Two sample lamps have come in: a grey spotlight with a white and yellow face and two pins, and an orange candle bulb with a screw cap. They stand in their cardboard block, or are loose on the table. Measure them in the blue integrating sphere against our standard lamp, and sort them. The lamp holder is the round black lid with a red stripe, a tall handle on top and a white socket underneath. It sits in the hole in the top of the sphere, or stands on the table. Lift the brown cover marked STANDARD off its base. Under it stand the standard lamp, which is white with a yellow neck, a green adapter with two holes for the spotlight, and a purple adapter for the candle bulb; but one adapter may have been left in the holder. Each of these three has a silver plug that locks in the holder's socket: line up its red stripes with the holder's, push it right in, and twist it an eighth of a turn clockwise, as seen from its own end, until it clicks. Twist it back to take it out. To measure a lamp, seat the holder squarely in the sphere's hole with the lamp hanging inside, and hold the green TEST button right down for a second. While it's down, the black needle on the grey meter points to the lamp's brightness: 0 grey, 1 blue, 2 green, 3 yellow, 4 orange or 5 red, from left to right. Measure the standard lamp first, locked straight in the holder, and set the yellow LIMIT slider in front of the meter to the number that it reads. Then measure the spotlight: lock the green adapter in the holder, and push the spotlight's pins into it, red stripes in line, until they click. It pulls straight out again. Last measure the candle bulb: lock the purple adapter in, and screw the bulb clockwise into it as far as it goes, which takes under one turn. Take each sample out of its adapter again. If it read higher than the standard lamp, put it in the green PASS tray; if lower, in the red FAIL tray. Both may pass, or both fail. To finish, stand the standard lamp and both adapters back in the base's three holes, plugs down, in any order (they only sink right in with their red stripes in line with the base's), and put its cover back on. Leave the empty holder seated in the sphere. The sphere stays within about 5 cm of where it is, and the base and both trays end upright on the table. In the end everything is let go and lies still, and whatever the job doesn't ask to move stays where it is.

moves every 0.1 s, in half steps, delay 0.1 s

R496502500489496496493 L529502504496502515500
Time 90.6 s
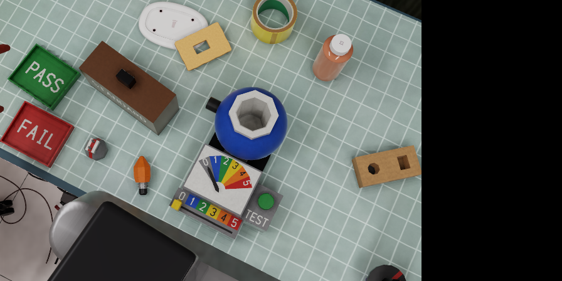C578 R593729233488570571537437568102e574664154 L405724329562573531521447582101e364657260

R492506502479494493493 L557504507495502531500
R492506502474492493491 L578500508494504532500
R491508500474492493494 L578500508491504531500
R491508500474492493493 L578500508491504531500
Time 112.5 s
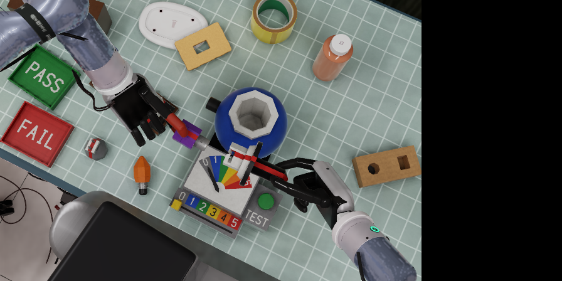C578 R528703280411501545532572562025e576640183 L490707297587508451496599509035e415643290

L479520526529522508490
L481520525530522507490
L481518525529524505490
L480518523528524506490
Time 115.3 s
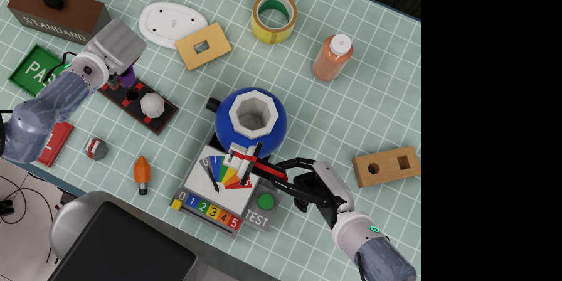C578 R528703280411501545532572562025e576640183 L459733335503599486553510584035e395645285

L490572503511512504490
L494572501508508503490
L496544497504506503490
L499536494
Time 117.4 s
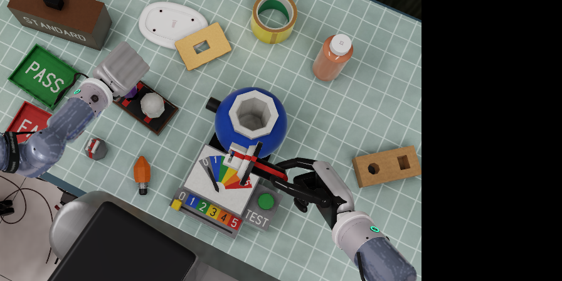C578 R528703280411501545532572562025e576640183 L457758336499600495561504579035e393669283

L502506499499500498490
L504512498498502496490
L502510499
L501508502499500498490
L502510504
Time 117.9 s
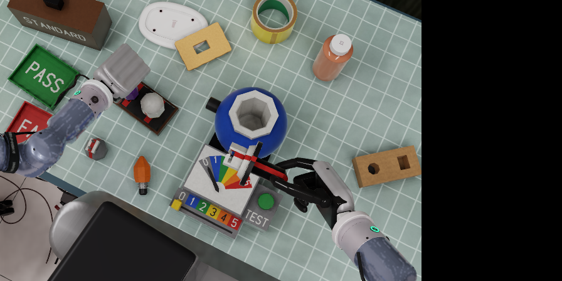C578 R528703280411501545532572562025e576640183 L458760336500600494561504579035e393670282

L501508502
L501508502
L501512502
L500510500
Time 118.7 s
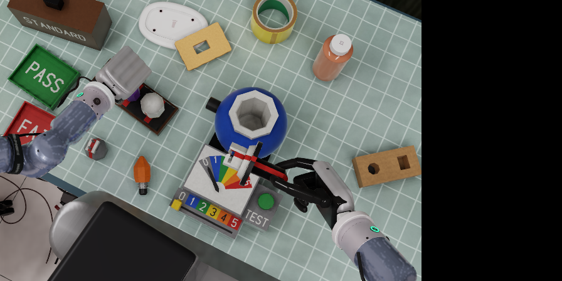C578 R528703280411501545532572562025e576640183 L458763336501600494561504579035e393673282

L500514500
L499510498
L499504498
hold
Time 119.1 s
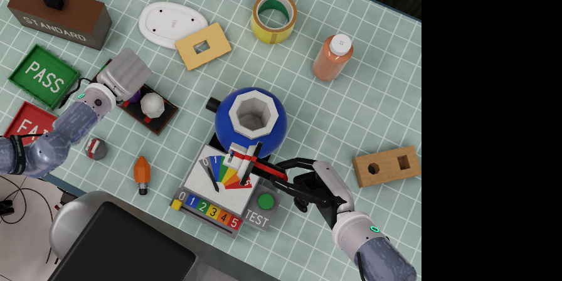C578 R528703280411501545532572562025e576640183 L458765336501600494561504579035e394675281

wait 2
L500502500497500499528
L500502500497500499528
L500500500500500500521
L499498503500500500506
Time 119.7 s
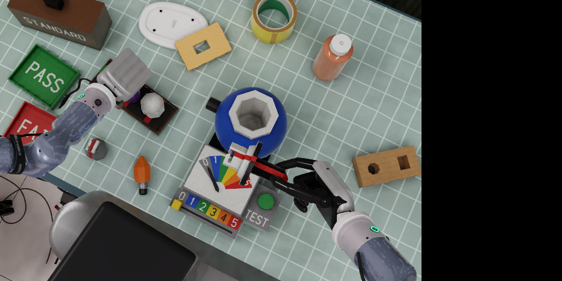C578 R528703280411501545532572562025e576640183 L458766336501600493561505579051e394675281

hold
hold
hold
L498452501
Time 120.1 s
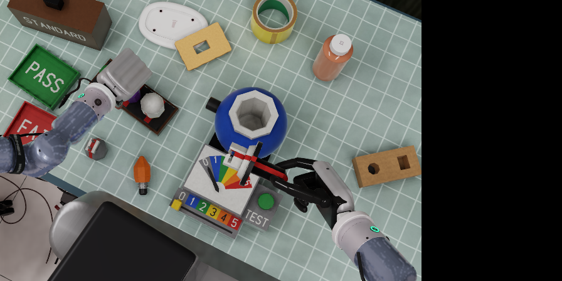C578 R528703280411501545532572562025e576640183 L458766336501600493562505579052e393673282

L498404501
L507392501504512500505
L513408496504524500505
L518444487502534499506
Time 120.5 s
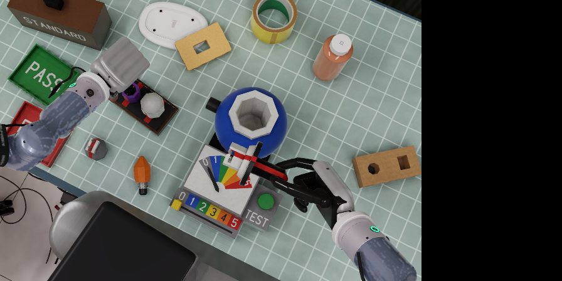C578 R528703280411501545532572562025e576640183 L459748335500600494567504574054e390660283

L522470485504538498505
L520486481504540498506
L521486483504540498505
L522486485503538501507
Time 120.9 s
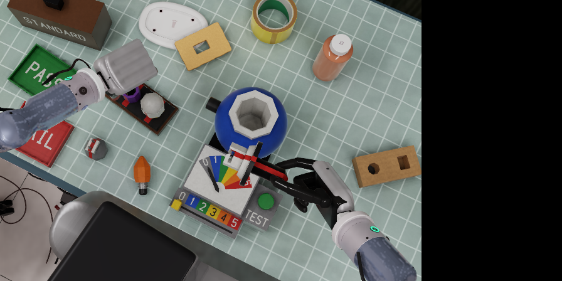C578 R528703280411501545532572562025e576640183 L464743332500600496584502555057e385657281

L524488481502538499506
L524486481504540498507
L522488482504540498506
L516504488501526497506
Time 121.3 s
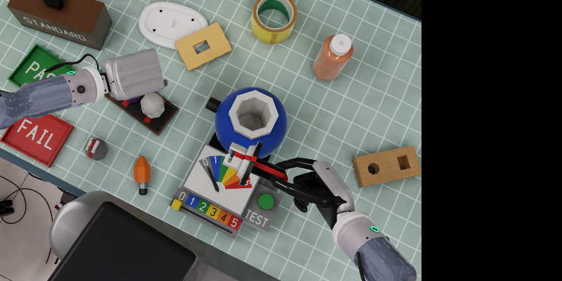C578 R528703280411501545532572562025e576640183 L469740328499600499597501525062e380665276

L510520493499512498505
L504526496497506499500
L504520496
L503516496500504500500
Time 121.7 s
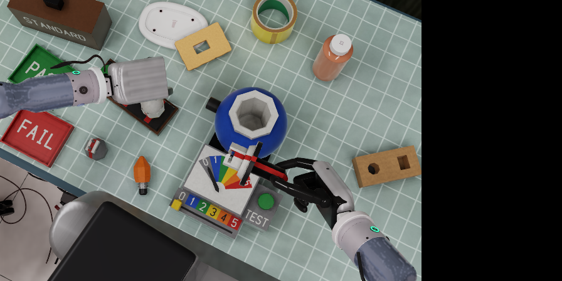C578 R528703280411501545532572562025e576640183 L470744327500600498598500519063e381672274

L504514498
L502512499499504498500
L502512499
L503512496499502498500
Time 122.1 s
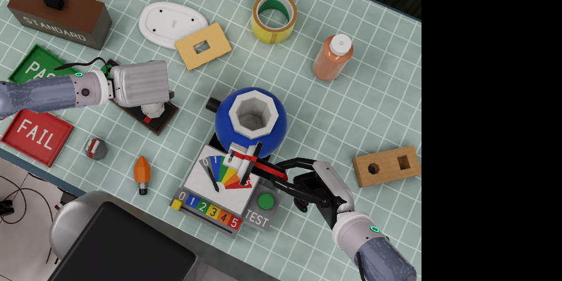C578 R528703280411501545532572562025e576640183 L470747326500600499599500516063e382675274

L504506498
hold
hold
hold
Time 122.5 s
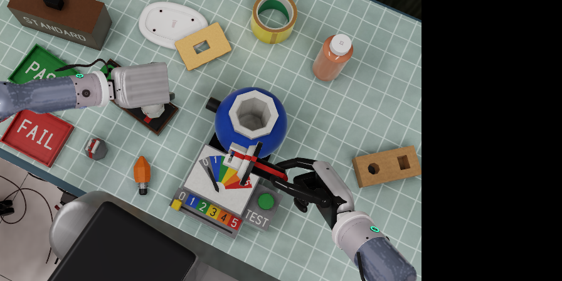C578 R528703280411501545532572562025e576640183 L471748326500600499599500515063e382678273

hold
L500520500503500501500
L500538500
L499536498
L502528499
L500524500
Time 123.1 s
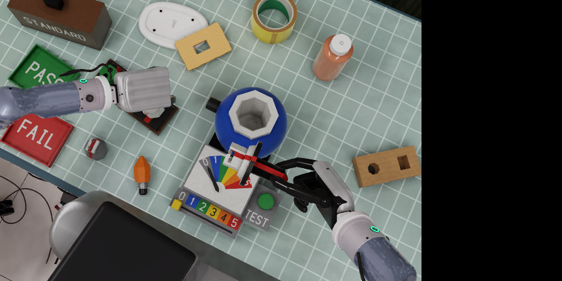C578 R528703280411501545532572562025e576640183 L471754326500600500599500515063e384682272

L499522498
L499512498
L499510498
L498514501
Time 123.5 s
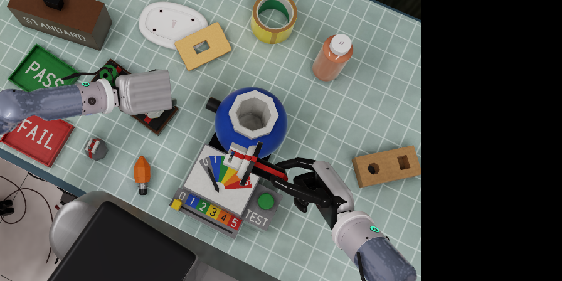C578 R528703280411501545532572562025e576640183 L471757326500600500599500515063e385685271

L498516501
L500514500
L500514500
L500510500
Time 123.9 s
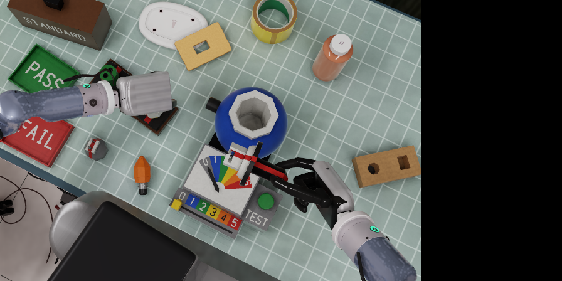C578 R528703280411501545532572562025e576640183 L471760326500600500599500515063e386687270

L499504498500500500460
L500500500501500502460
L500500500500500500460
L500500500500500500460
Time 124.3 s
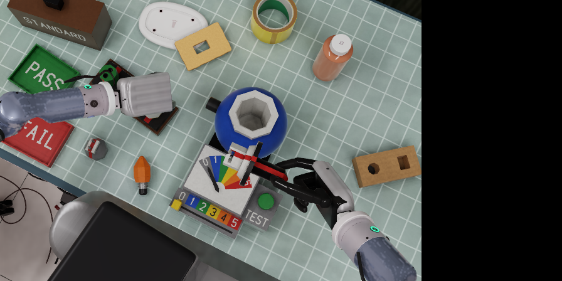C578 R528703280411501545532572562025e576640183 L471761326499600500599501515045e387687270

L500500500500500500460
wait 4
L500486500
L500474500
L499456503
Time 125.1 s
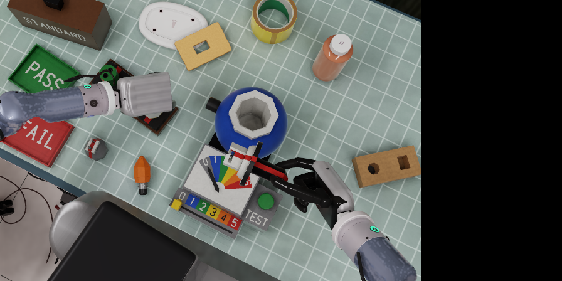C578 R528703280411501545532572562025e576640183 L471758326500600500599500515045e385684271

L499444503
L501418502500500500490
L502398499498498501490
L504408496490490498490
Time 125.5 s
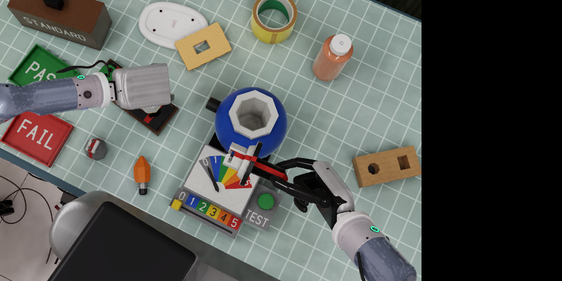C578 R528703280411501545532572562025e576640183 L471743325500600497599500517045e382673274

L508428489480482496490
L508456485475478495490
L509470487475478495490
L508482485475478495490
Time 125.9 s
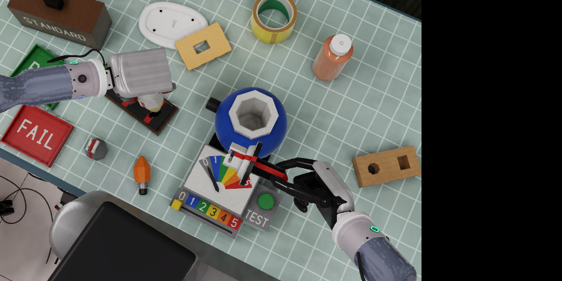C578 R528703280411501545532572562025e576640183 L473732323506598482595500530045e381658278

L509480487475478495490
L508480485473478495490
L509480487475478495490
L511482486475478495490
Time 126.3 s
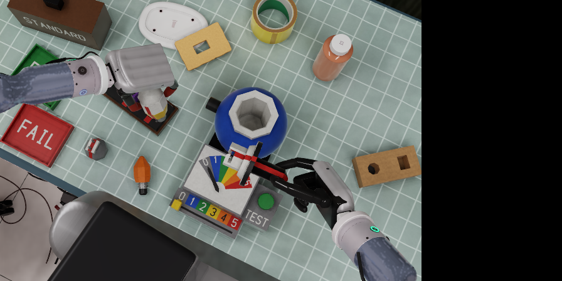C578 R528703280411501545532572562025e576640183 L476728319516591462588504547045e384648280

L510482484472476494490
L510480484472476494490
L511480486473478495490
L511480486473478495490
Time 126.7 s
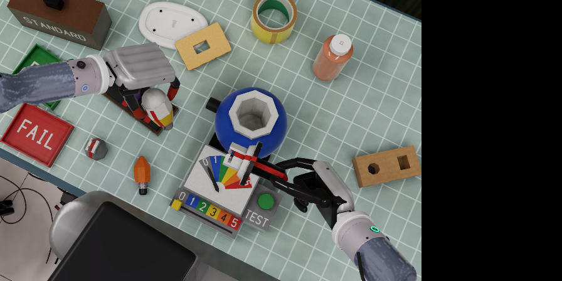C578 R528703280411501545532572562025e576640183 L478724315528580448579511560045e388640281

L510482484475478495490
L510482484474478493490
L510482484472476494490
L510480484472476494490
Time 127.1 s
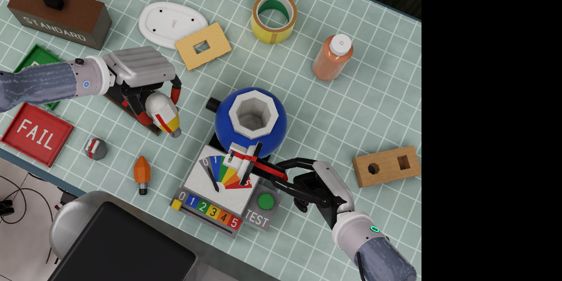C578 R528703280411501545532572562025e576640183 L481721312540569439570520569045e391634281

L510482484473478495490
L510482484473478495490
L512480483472478494490
L511482481472478494490
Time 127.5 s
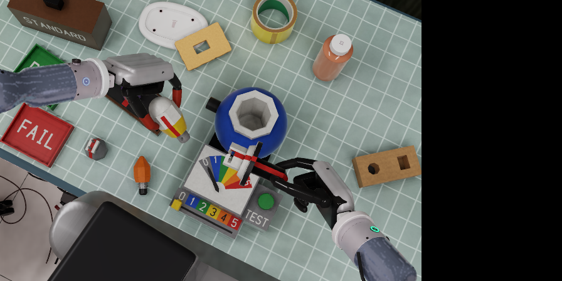C578 R528703280411501545532572562025e576640183 L483716308556551435557533575045e394627280

L511482481472478494490
L511482481472478494490
L511480481472478494490
L511480481472476494490
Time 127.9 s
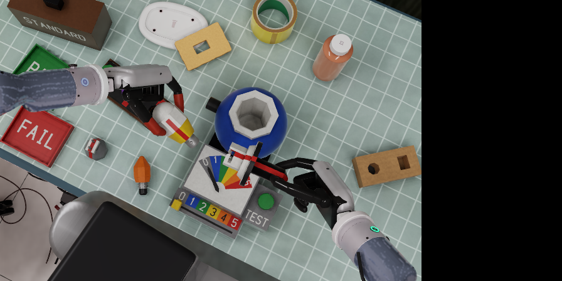C578 R528703280411501545532572562025e576640183 L486712304569535437546546576045e397623279

L511482481472476494490
L511482481472478494490
L511482481472478494490
L511480481472478494490
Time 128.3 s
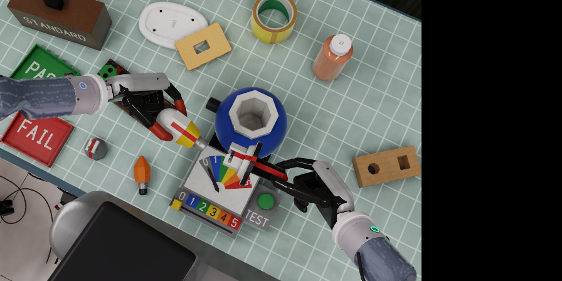C578 R528703280411501545532572562025e576640183 L488708301581518445535560572045e399619277

L511480481472478494490
L511480481472478494490
L513482480472478494490
L507490488485488496490
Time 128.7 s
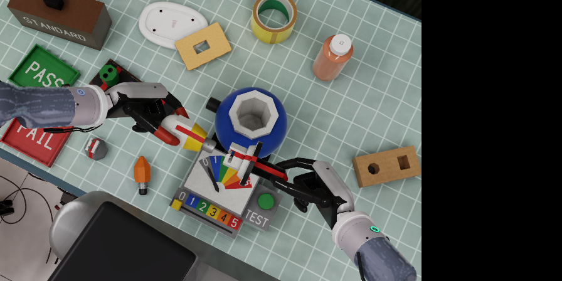C578 R528703280411501545532572562025e576640183 L490704297590504457527572564045e401615275

L502496495
hold
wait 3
L505500497499500498490
L512500496496500497490
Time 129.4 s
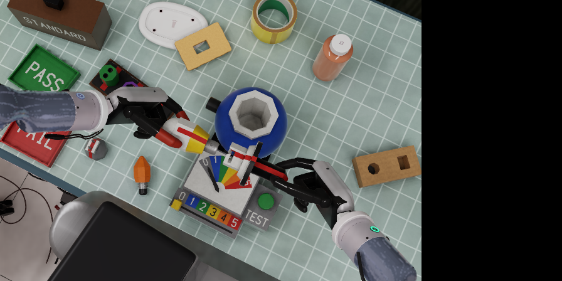C578 R528703280411501545532572562025e576640183 L491704297591503458527573563045e402615275

L512502496
L512502496
L512502496499502498490
L512500496
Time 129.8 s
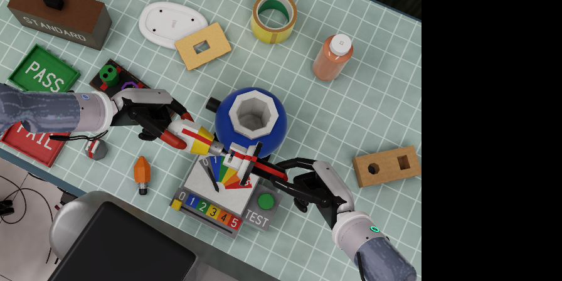C578 R528703280411501545532572562025e576640183 L493704296591501458528574561045e403615276

L512500496
L513500496
L512500496
L511502495
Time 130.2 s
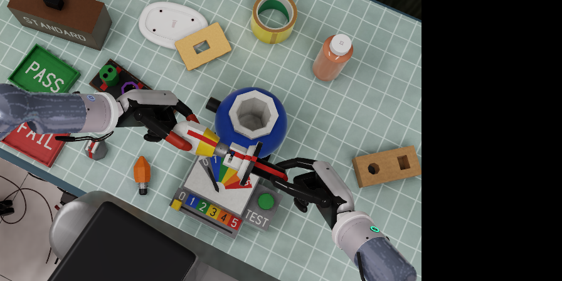C578 R528703280411501545532572562025e576640183 L495704295590501457529574561045e404616276

L513502494
L511502495
L511502495
L513502494
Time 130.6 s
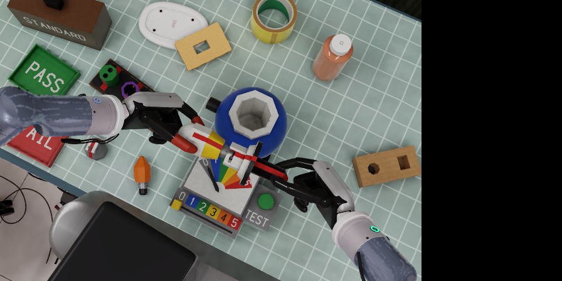C578 R528703280411500545532572562025e576640183 L497704294590501457528574561045e405616277

L511500495
L511500495
L513502494
L511502495
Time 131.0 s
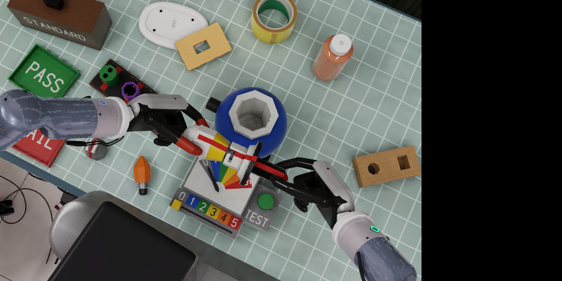C578 R528703280411501545532572562025e576640183 L499704294590501457528574561045e407616277

L505500497
L503500496
L503500496
L503500496
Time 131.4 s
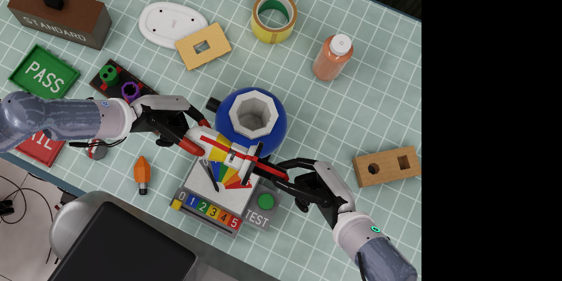C578 R529704280411501545532572562025e576640183 L500704293591501458528574561045e407616278

L503500496
L504498498
L504498498
L503498496
L504498498513500494490
L502498499529502486490
L502496499534502483490
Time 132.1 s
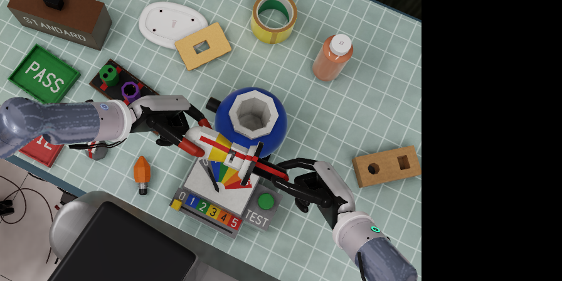C578 R529704280411501545532572562025e576640183 L500704293590502457531566568045e402622279

L503494501536500482490
L504496500536500482490
L504496500536500482490
L503496501534500483490
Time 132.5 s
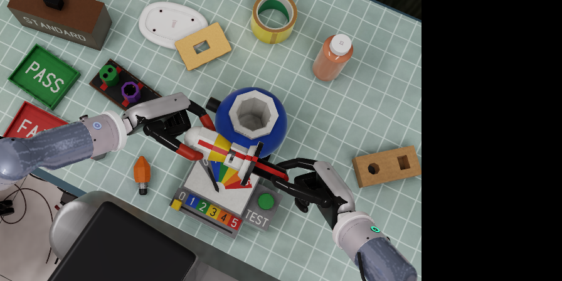C578 R529704280411501545532572562025e576640183 L500704294590503457538545581045e391638282

L503496501534500483490
L502496499536502482490
L502496499536502482490
L504498498534500483490
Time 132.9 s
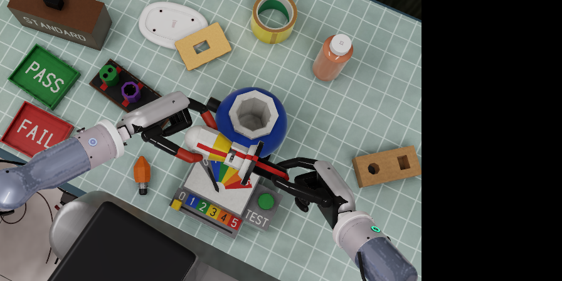C578 R529703281411501545532572562025e576640183 L500703294590504456542518589045e384657280

L504498498534500483490
L503498496519500488490
R496502497 L501498497506500495490
R496502497 L502496499
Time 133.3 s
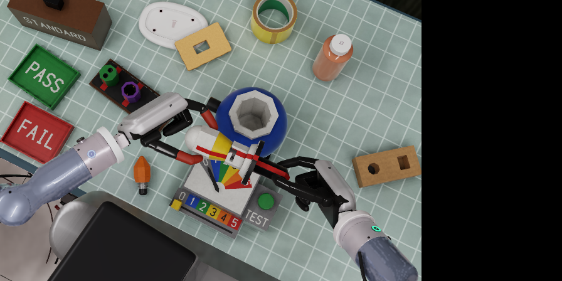C578 R529703281411501545532571562025e576640183 L500703294590503457543499590045e381671275

R496502497 L504496498
R496502497 L504496498
R496502497 L501496497
R496502497 L501498497
R496502497 L503498496
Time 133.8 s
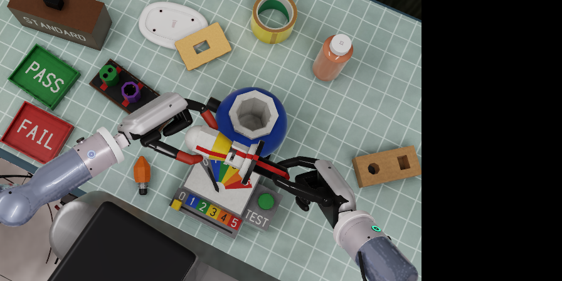C578 R529703281411501545532571563025e576640183 L500703294590503457543498590045e381671275

R496502497 L504498498
L502496499
L502496499
R497502499 L502496499503502501529
R497502499 L502496499503502501529
R496500497 L502496499500502500522
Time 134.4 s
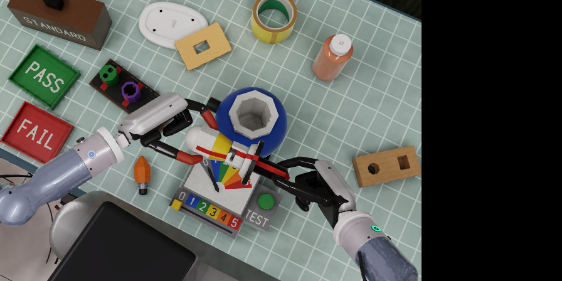C578 R528704280410500544531572562025e576640183 L500703294590504457544498590060e381671275

R506498504 L500500500500500500507
R506498504
R506498504
hold
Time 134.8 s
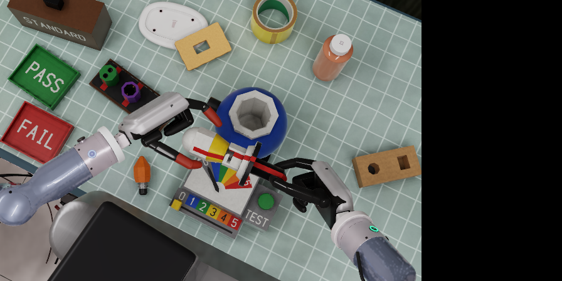C578 R528703280410500545531572562025e576640183 L500702294590504457544497590063e380670274

L472500512
L445500525
L431502536
L456504524
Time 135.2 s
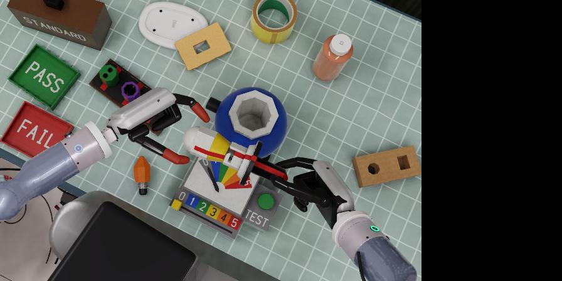C578 R528703281411500545531572562025e576640183 L494702296590502456544498590063e376668271

L471510510511508513500
L475512499517516521500
R498496510502494486490 L476514501522518527500
R495492518505486473490 L483514497522520527500
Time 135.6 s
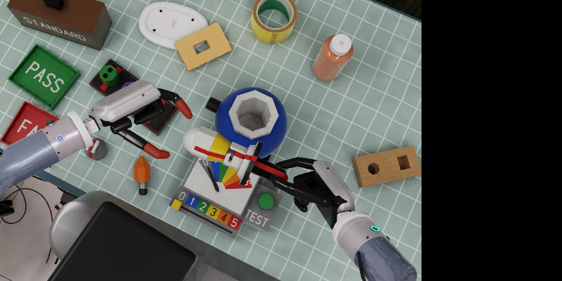C578 R528703281410504544533571562025e575638185 L487705298585518450552495585063e371660268

R492486524509482469490 L487512495524522526500
R494490523507482470490 L487514495524522526500
R494490523506482468490 L487514495521520525500
R494490523506482468490 L488514495521520525500
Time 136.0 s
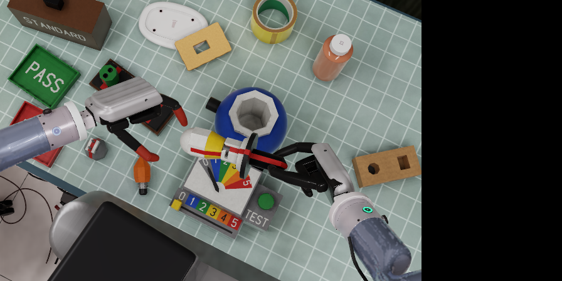C578 R527701286408522533539559571025e572633191 L484708296571540442565493575063e371651270

R494490523506482468490 L488512495521520525500
R495490522505482469490 L488512495521522525500
R494490523505482469490 L487512495524522526500
R494490523507482470490 L487514497524520526500
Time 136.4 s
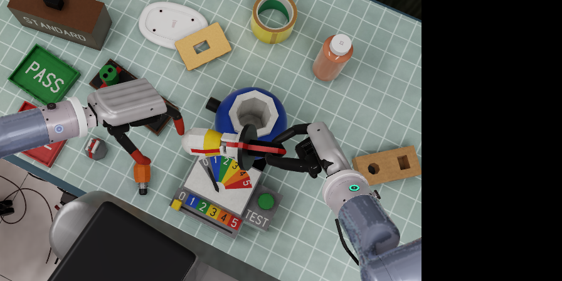C578 R526699290411539524542548577025e569629196 L482710294555558440576495565063e374644271

R493490521507482470490 L488512495521520525500
R494492523505482469490 L487514491520520526500
R492492524505482469490 L487514491521522525500
R491490522505482471490 L488514490519520524500
